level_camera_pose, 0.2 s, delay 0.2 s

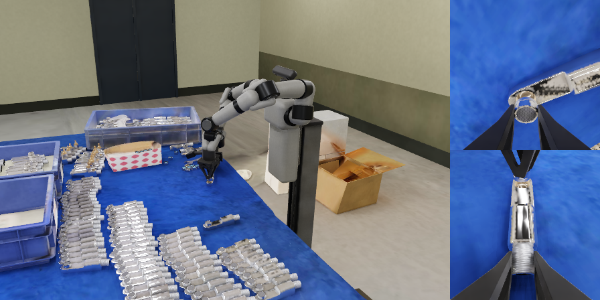R -66 766 1814, -4 51 -86, -100 0 4, 21. L -72 742 1693, 0 100 9, 44 -8 89, 23. Camera 787, 0 34 94, 100 0 0
R483692703496551414400500504021 L482686673500600509544492589023

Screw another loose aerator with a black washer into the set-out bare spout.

R483691703496551414400500504000 L482688673499600510543492590016
